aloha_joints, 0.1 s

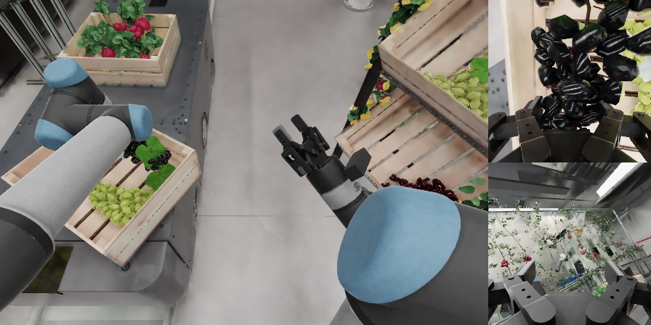R joints -201 -65 119 -282 -36 69, 524 -96 396, 67 61 43, 75 -52 -42, 85. L joints -180 -66 89 -122 -95 117, 672 358 161, 15 -8 -99, -87 47 -17, 60. Camera 148 -9 800, 57 0 -82, 0 -100 0
[-3.149, -1.147, 1.552, -2.128, -1.652, 2.049, 0.71, -3.513, -1.136, 2.084, -4.916, -0.628, 1.201, 1.00]

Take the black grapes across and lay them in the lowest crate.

[-3.143, -1.171, 1.522, -2.078, -1.655, 2.050, 0.24, -3.487, -1.099, 1.923, -5.018, -0.556, 1.278, 1.00]
